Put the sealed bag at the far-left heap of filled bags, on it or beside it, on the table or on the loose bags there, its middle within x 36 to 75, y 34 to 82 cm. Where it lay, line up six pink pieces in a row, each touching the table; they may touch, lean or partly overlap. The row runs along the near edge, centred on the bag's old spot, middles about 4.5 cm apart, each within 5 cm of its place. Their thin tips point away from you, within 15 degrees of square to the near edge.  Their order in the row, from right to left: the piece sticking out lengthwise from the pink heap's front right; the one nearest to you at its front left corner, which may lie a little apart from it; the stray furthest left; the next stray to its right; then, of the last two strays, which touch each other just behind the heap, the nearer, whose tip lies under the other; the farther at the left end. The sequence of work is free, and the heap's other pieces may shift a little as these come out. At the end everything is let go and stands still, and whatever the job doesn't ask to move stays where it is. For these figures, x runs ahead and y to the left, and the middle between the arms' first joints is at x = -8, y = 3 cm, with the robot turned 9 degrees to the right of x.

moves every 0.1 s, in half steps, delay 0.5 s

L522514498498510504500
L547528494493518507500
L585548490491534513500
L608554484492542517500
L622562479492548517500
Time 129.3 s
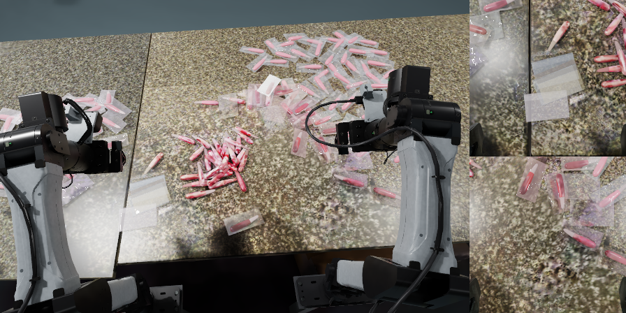C558 R571640351497588547600500507098 L420640343499589545600500503098

L624566479492548517500
L624570479492550517493
L624572481493550515493
L626578485491550515493
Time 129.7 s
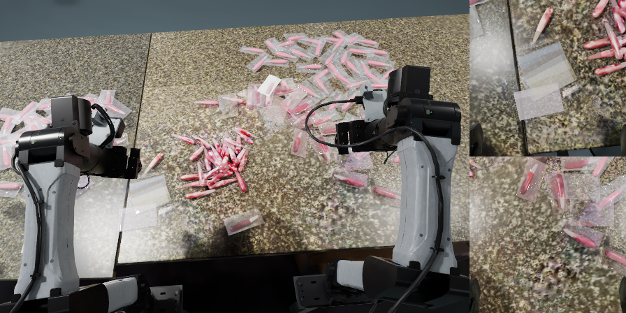C558 R571640351497588547600500507098 L431648343502592539599503487098

L628584485489550515500
L630586486489552513494
L630584484489556509495
L628588483489558509493
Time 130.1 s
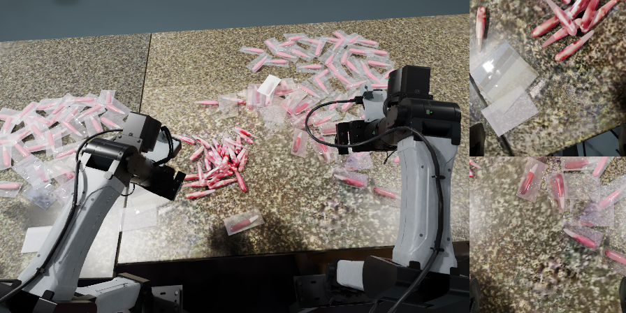C558 R571640351497588547600500507098 L455660339507595532588509454094

L628592479489560507495
L616594480490556505495
L606590479488552503500
L574570485490538499500
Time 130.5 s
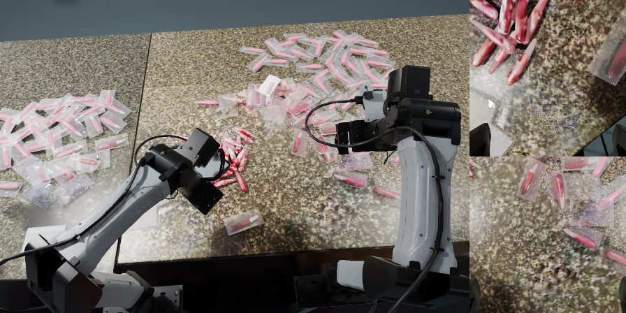C558 R571640351497588547600500507098 L478675336509597524569511428086

L551550491492526497500
L532518497497514494500
L520506496496510496500
L516500495498506496500
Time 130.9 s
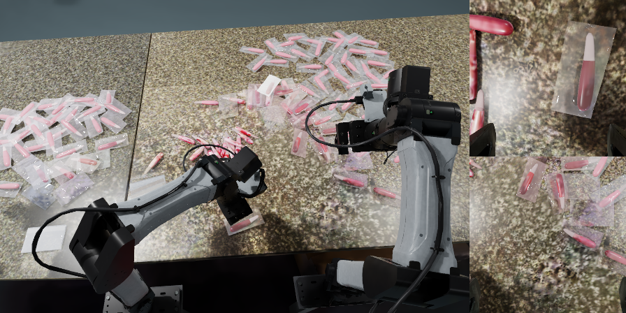C558 R571640351497588547600500507098 L498692334508598516544510411079

L516498495498506496500
L516500495498504496500
L516498497499504494500
L514498499498504496500
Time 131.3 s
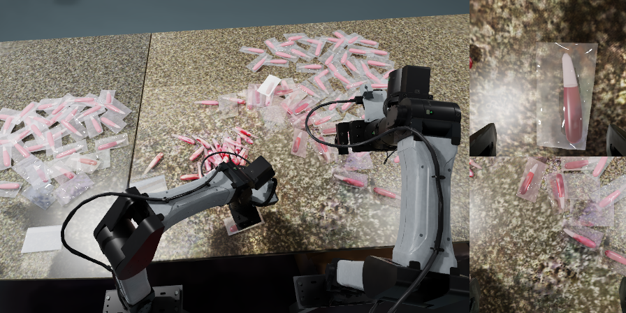C558 R571640351497588547600500507098 L504700333508599511533508406078

L510498499
L508496501
L506494503
L504494502
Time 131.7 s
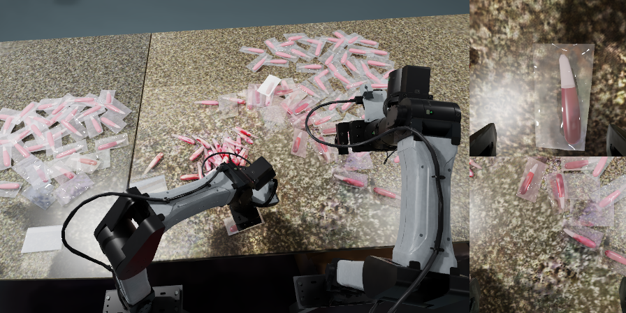C558 R571640351497588547600500507098 L505701332509599511532508405078

hold
hold
hold
L498524498495498506500
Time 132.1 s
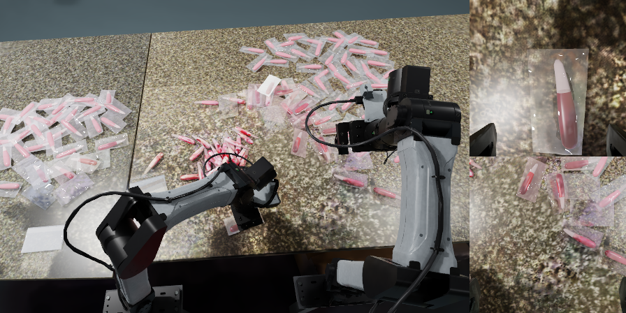C558 R571640351497588547600500507098 L506701332510599510530507405078

L496550496489498511500
L491568491486498517500
L487572489484496519500
L491552491489496513500
L493536493493498509500
L494520495495498506500
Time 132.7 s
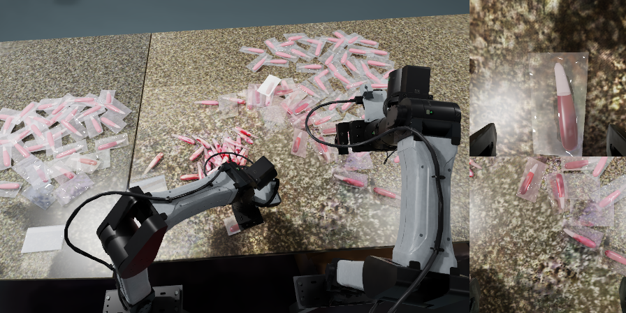C558 R571640351497588547600500507098 L506702332509599509530506405078

L496514496
L496508498
L496506498
L496506498
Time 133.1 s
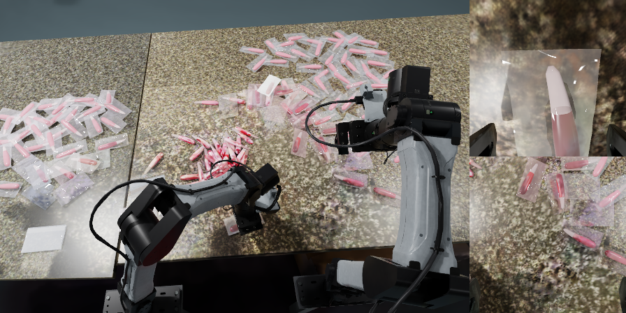C558 R571640351497588547600500507098 L505713331500600501530501404078

L496506498
L496506498
L496506498
L496504498
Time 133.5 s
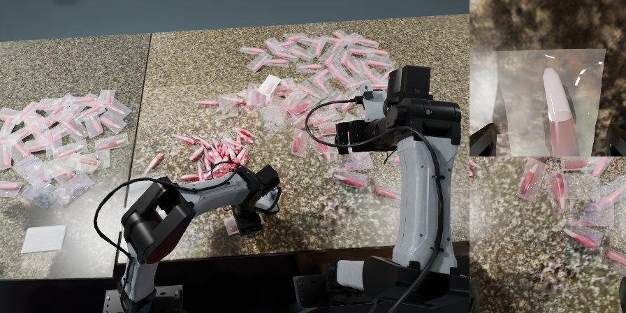C558 R571640351497588547600500507098 L504714331499600500530501405078

L498504498
L498504498
L498504498
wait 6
L496502498
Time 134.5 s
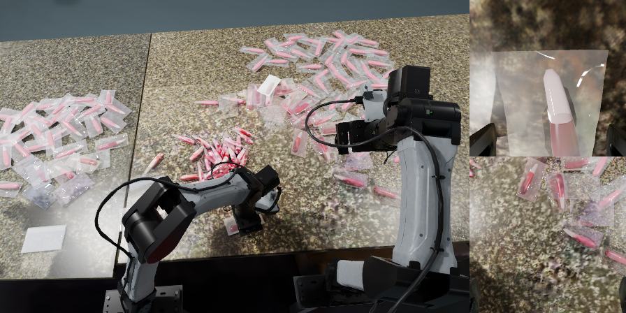C558 R571640351497588547600500507098 L504715331498600500530501405078

L498502498500500502468
L498500498500500502468
L500500500500500500484
L498500500500500500492
L498500500500500500492
L498500500500500500492
R478516504496498500500 L504474504505500494490
R455534510494496499500 L509450509509500489490
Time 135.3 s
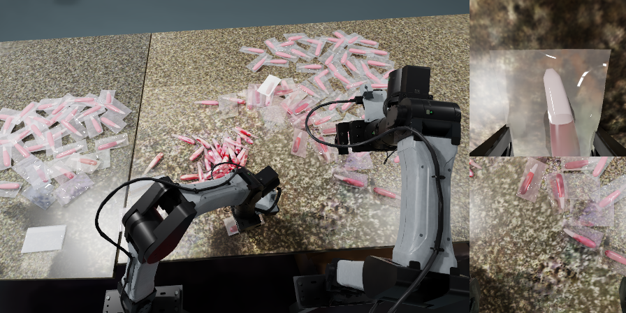C558 R571640351497588547600500507098 L504715330498600500530500405054

R418562519488492497500 L502404520514488481490
R398578523486492497500 L493358534518478476490
R383590526482494496487 L449360552516442475490
R383598528480498496487 L409384574512410477490
R381602529480500496481 L373428577505388484490
R379602529480498496487 L356462565497380488490
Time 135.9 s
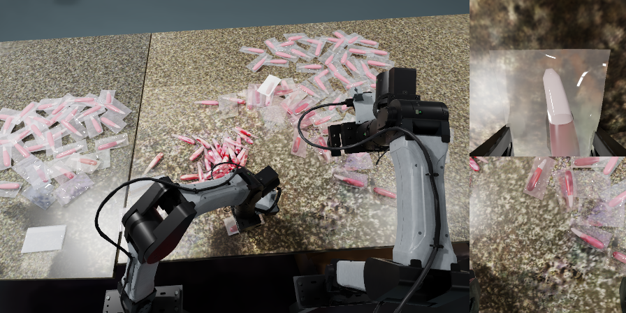C558 R565644352495589545599500512098 L504714330499600500531501405054

R377600529480498496482 L350480555495378490490
R375600529480496496487 L350482555495378491490
R375600529482494496482 L350478555497378492490
R372592537486494499487 L350478555499378492490
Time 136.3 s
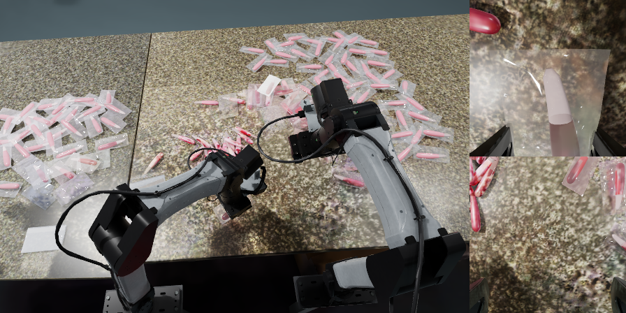C558 R543659356492593535597500523083 L494697338506600507558502418054

R380584537490494503484 L352478557501376492490
R390584534491494505489 L352480559503376492490
R422568523493496505495 L353480567505376492490
R446550515495498506500 L351486567503376494490
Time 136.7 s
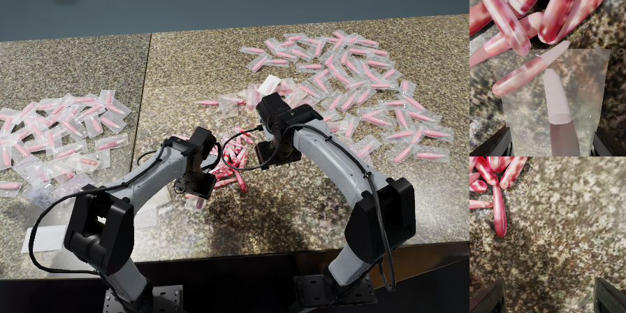C558 R522679360493598520596501529059 L468697349503600506595498470054

R467518511499500506500 L351488567503376494490
R473498512503500506500 L349488567504376496490
R475490512503500506500 L345490566504376496490
R477490512505500507500 L344490564504374496490
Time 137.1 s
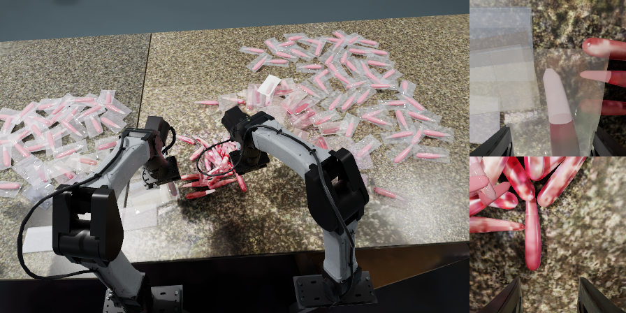C558 R506697364496599511594500534040 L442696357502600506594496535054

R477490512503500506500 L350514557502380498490
R479492510503500506500 L359536550502384500490
R483492509501498506500 L411562524494420499490
R490496503 L458578502488454497490
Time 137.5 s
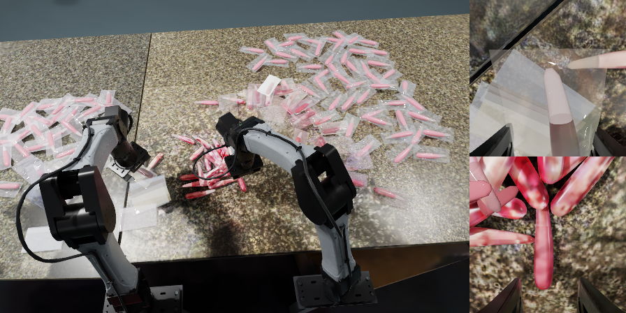C558 R503703364496600508594501534040 L417697367501600506553495585054

R494498503 L482558496490478499490
L488538497492490501490
L490516497496494502490
L488506499
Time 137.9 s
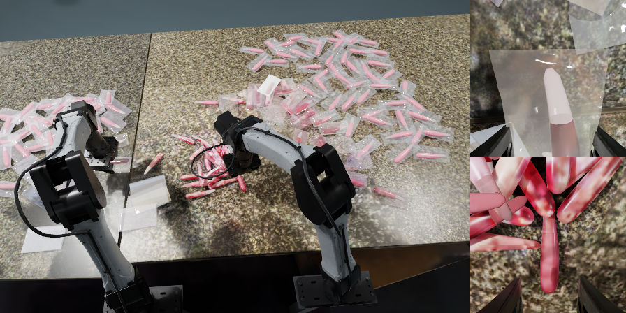C558 R501702365495599510594502534040 L395703375500600505496495600054

L488498501
L490498501
L490498501
L490498501
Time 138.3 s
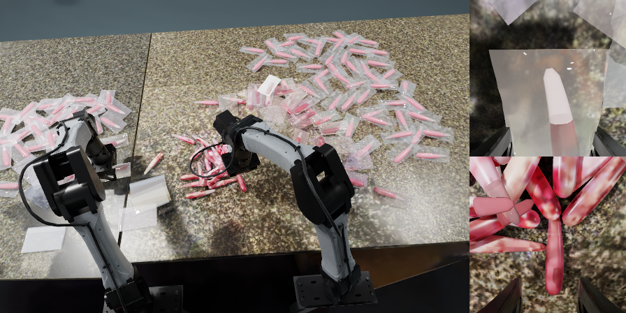C558 R500701366493599509594503534040 L393713374503600498482502598054

L490498501
L490498501
L490498501
L492498501
L492498501
L494496501
L496496502
L498496504
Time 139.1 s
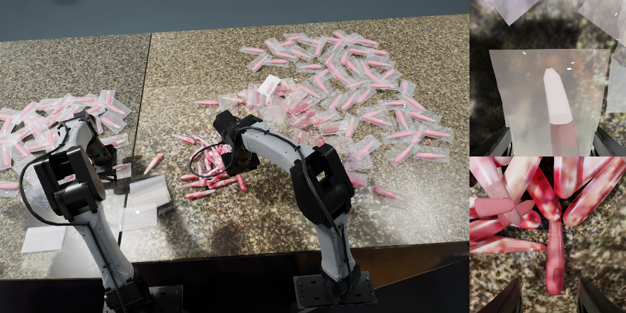C558 R500701366493599510594503534040 L392714374503600498482503598054

L498498504
hold
hold
hold
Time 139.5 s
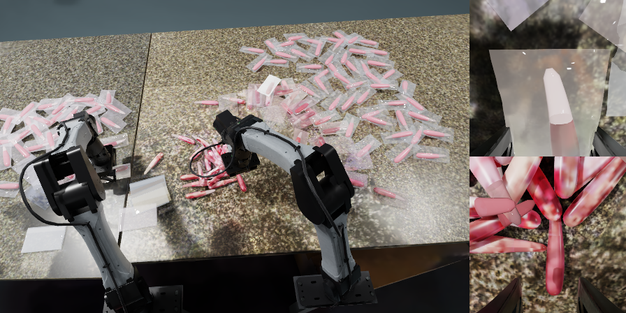C558 R500701366493599510594503534040 L392714374502600498481503598054

hold
hold
R505524494494502495500 L500494500502500500519
R507550489489502491500 L500490502502500502519
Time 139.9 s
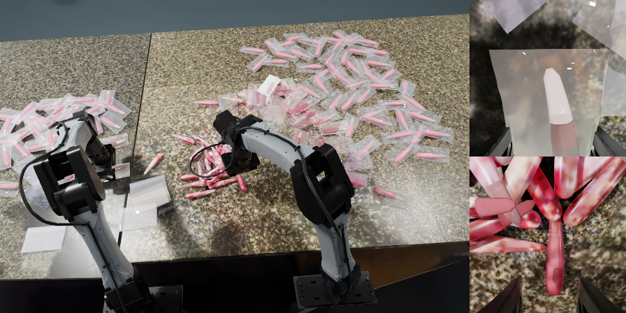C558 R500701366493599510594503534040 L391713375502600498481502598054

R509566485485502489500 L500478504506500503512
R512570481485504487500 L497468506508500505500
R512552483489504489500 L501430514513502507500
R511540485491502491500 L506392523521504510500
R509526485493502493500 L548372550527516512500
R507520487494502495500 L592366573529530513500
